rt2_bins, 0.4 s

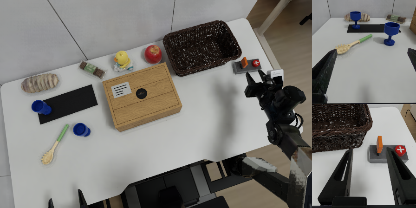R 317 -428 166, 93 -16 -33, -16 -99 2, 41. L 120 331 111, 100 -1 0, -1 -100 2, 92. Camera 132 9 855, 26 -9 -96, -31 -95 0

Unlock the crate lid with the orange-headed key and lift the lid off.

0 146 111 111 131 136 126 145 128 128 128 128 128 128 0
